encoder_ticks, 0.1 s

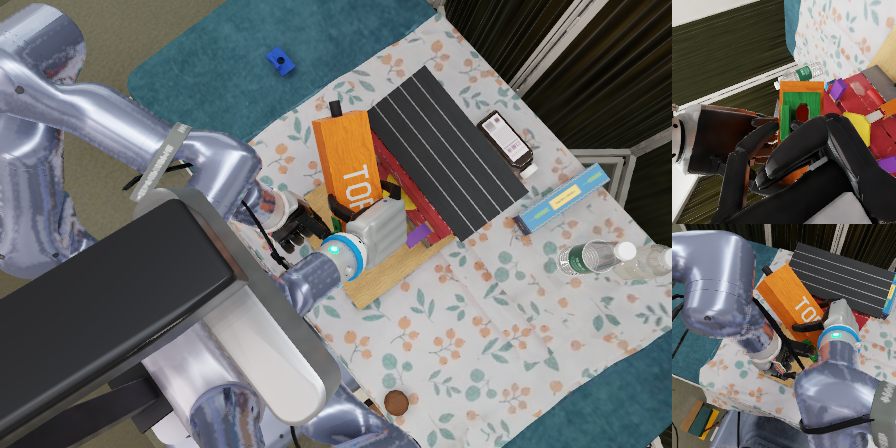R joints 119 -54 26 -114 75 70 -15, 381 38 328, 20 88 -44, 91 -33 -25, 76, tips -36 50 130, -36 142 138, -33 84 80, -50 84 71, -68 90 65. L joints -110 -40 -25 -105 48 -60 -162, 306 -1 314, 68 -68 -28, 4 42 -91, 11, tips 46 74 127, 49 110 132, 39 83 80, 54 85 69, 70 91 59. Camera 247 -77 1108, 10 12 -99, 78 -62 0
3400,1435,2344,756,2897,2843,1874,76,-36,50,130,-36,142,138,-33,84,80,-50,84,71,-68,90,65,799,1593,1768,852,2591,1367,202,11,46,74,127,49,110,132,39,83,80,54,85,69,70,91,59

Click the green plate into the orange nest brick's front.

3399,1435,2345,757,2897,2840,1873,30,-36,50,130,-36,142,138,-33,84,80,-50,84,71,-68,90,65,800,1592,1768,859,2589,1363,207,33,47,68,128,50,115,135,39,83,80,54,85,69,70,91,59
